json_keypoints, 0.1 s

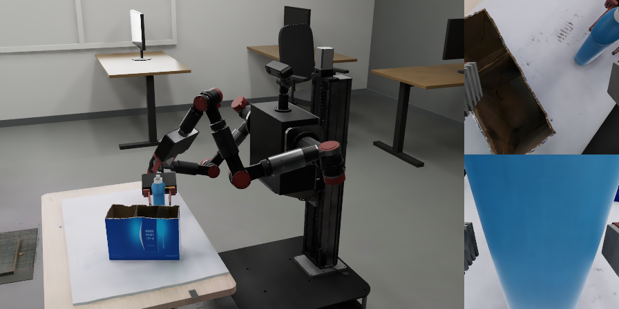R 556 -41 79, 22 93 -29, 97 -23 0, 70. L 586 166 315, 35 -46 -82, -79 -61 1, 70. Base. Camera 955 1745 939, -35 -87 -34, -93 37 0
{"right": {"points": [530.0, -152.7, 113.0, 512.1, -30.5, 78.8, 599.7, -50.9, 78.4]}, "left": {"points": [544.4, 221.1, 413.5, 550.3, 138.3, 315.9, 621.5, 193.5, 314.9]}, "base": [0.0, 0.0, 0.000]}

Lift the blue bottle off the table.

{"right": {"points": [530.6, -148.4, 112.3, 531.8, -30.7, 77.9, 581.2, -42.2, 77.7]}, "left": {"points": [542.0, 214.8, 413.9, 546.3, 131.5, 316.6, 618.5, 185.2, 315.3]}, "base": [-0.1, 0.1, 0.000]}
